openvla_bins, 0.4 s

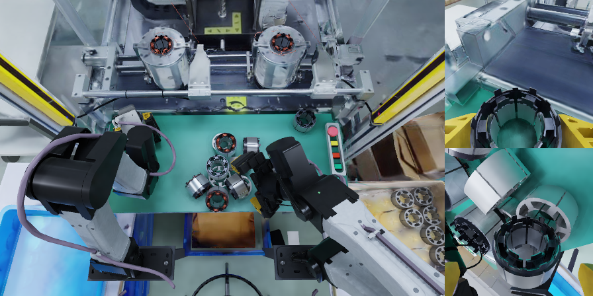R 59 88 655, -54 6 84, 47 85 24, 92. L -258 -77 776, -40 -68 62, 90 -41 12, 60. Camera 944, -1 -34 -94

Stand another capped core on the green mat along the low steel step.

128 128 127 128 128 128 251 128 128 128 127 128 128 53
